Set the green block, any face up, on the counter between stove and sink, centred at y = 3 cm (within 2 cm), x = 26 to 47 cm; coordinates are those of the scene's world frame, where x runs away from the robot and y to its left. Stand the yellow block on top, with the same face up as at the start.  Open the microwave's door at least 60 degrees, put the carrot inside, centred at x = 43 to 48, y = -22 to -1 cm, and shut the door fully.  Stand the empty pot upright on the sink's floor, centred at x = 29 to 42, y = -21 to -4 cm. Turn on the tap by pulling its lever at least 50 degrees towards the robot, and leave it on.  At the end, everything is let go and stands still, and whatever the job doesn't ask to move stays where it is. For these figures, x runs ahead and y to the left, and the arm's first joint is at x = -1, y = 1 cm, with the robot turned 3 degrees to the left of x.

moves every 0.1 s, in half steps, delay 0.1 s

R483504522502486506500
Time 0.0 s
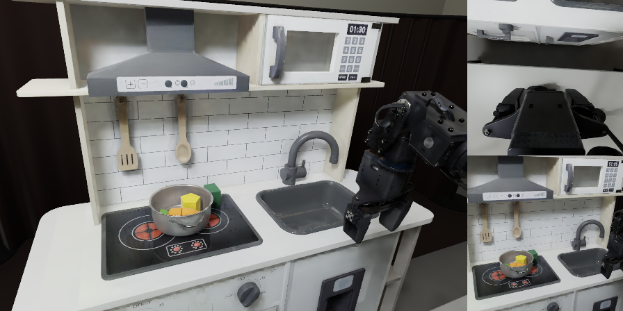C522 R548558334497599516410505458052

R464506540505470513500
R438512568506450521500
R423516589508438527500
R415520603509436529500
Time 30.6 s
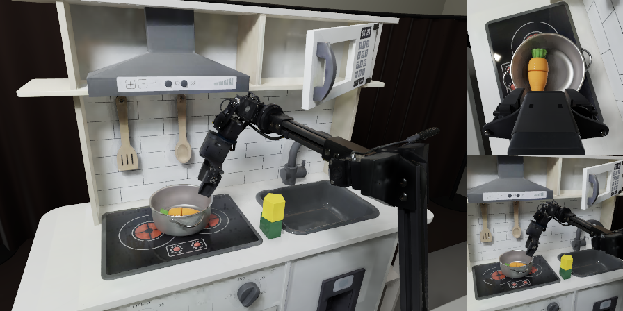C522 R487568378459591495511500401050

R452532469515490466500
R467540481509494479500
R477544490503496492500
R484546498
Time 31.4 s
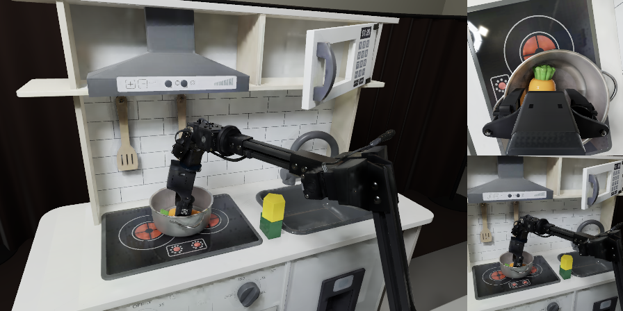C522 R477581374475597502516506401050

R499514496
R499510498
R499510498
R499512498
R500512500
R499512498
R499510498
R499512498
R499512498
R499512498
R499512498
R499512498
R499510498
R502510499
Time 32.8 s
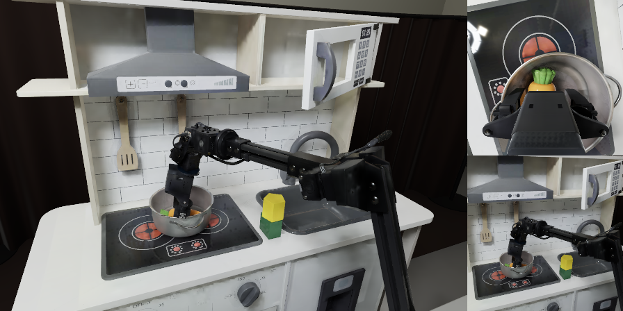C522 R476583373475597503516507402050

R502506499
R503506501
R501506502
R503506501
R503506501
R503506501
R503506501
R500506500
R503506501
R503506501
R503506501499500498460
R500506500499500498460
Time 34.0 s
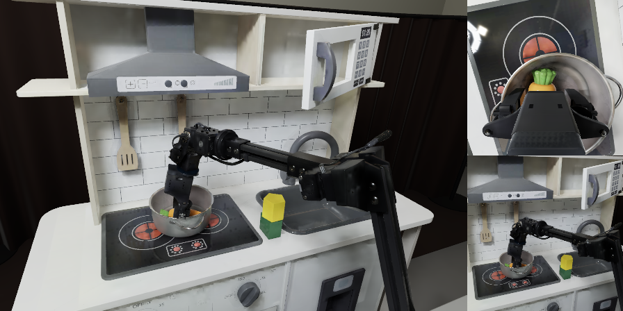C522 R476583373475597503516507402044

R503506501499500498463
R503506501499500498465
R503506501499500498465
R503506501499500498465
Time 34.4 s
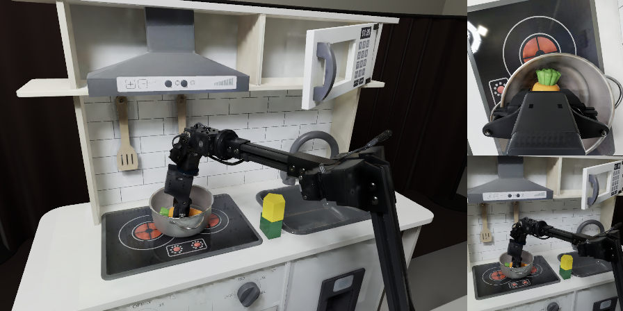C522 R476583373475597503516507402035

R502506499
R503506501
R501482502
R501456502
R500436504
R498418505
R512400491505504507490
